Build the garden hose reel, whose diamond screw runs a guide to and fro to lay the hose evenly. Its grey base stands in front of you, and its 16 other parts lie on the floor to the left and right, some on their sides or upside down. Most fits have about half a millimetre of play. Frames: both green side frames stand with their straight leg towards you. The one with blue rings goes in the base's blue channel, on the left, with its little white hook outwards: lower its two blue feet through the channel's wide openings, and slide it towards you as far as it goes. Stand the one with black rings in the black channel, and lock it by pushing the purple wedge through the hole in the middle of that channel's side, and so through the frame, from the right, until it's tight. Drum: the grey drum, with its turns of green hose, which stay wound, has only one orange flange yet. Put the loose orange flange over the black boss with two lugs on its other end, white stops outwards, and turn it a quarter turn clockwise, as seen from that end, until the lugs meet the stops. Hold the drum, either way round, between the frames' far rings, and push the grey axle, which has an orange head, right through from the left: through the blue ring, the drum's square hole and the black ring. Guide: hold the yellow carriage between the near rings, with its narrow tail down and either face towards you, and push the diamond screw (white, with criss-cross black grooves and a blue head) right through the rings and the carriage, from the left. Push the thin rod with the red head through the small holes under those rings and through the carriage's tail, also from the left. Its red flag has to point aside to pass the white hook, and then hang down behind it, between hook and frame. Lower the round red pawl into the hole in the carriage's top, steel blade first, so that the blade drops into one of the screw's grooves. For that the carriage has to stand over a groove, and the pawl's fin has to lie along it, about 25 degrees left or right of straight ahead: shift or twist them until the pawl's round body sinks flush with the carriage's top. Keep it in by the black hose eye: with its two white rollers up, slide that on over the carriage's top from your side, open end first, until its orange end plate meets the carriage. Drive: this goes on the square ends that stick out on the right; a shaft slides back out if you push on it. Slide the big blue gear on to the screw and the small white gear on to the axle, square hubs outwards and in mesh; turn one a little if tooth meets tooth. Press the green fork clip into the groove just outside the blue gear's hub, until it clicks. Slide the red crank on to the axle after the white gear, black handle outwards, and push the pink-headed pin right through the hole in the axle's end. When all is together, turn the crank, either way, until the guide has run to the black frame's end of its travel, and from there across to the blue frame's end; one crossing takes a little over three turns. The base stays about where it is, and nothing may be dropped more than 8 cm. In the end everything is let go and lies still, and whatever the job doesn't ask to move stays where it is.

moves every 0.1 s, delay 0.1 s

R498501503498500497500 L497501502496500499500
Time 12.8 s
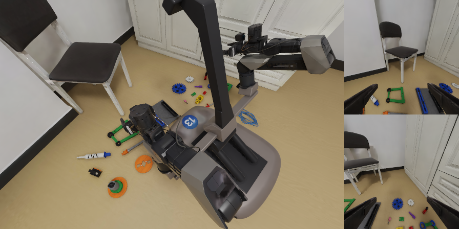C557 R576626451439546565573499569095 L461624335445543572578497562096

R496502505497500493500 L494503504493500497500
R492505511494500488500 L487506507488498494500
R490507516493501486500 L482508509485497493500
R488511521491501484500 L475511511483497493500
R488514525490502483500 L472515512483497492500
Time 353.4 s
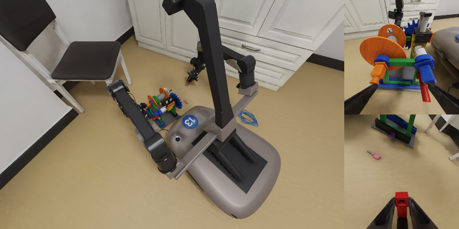C557 R535743495446583483427464558022 L461718397550571549570500429095

R480491480490501505490
R480489478490500505490
R477486475487501506490
R482489480490501505490
R481488479489500504490
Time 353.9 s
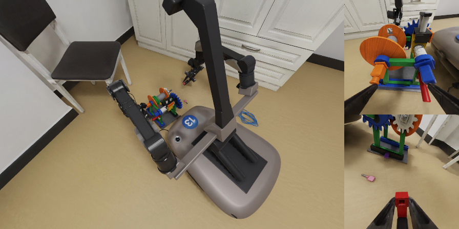C557 R526737486438573470432469566022 L461718397550571549570500429095

R480485474485501505490
R484488480489500504490
R483487479490500504490
R480482475485501505490
R478478470482500505490
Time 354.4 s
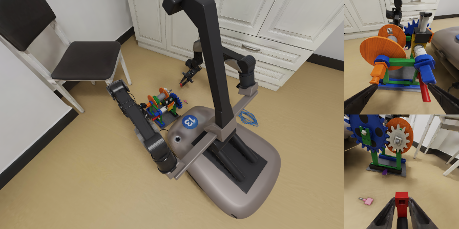C557 R517729475431557455436482575022 L461718397550571549570500429095

R478477470482499505490
R480476471483498504490
R482476471483498504490
R481477472483499503490
R481479472485498502490
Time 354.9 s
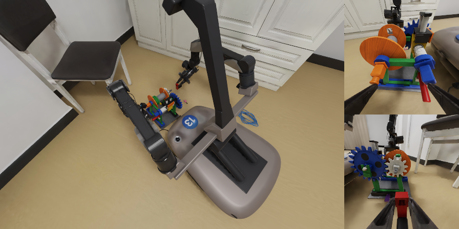C557 R509719463428539442437499577022 L461718397550571549570500429095

R483488476492498502490
R485495482497499501490
R489499486
R492500489
R495501491
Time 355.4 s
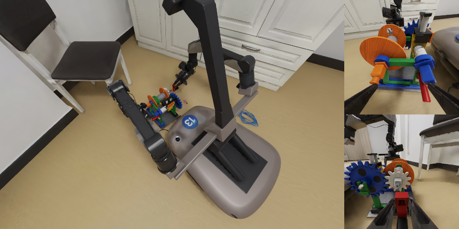C557 R503716456428533439436504577022 L461718397550571549570500429095

R496503491
R498504491499499499490
R498504489
R498505489498499498490
R498505490
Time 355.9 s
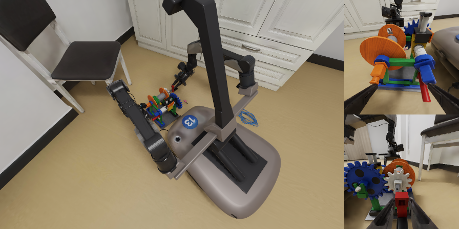C557 R502716455429533438436504576022 L461718397550571549570500429095

R499504492
R500503495
R500502496
R500502496
R500502496
R500502497
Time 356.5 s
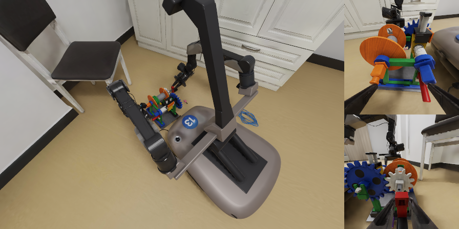C557 R502717453429533438435505576022 L461718397550571549570500429095

R501501498
hold
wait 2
R499501498499500498490
R498502496498500497490
R498503494497500497490
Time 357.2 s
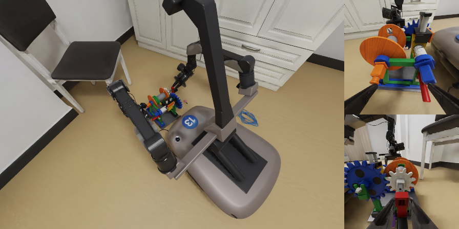C557 R502718452430534437436508576022 L461718397550571549570500429095

R499503494498500498490
R499503495
R499501496
R498500497
R497500497
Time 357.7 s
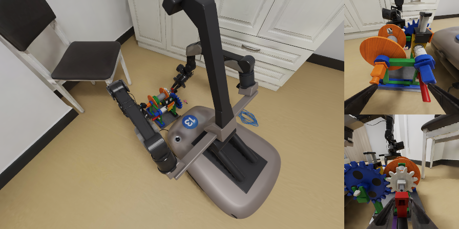C557 R501718450431534437436511576022 L461718397550571549570500429095

R497500496
R496500495
R495501495
R494501494
R495501494
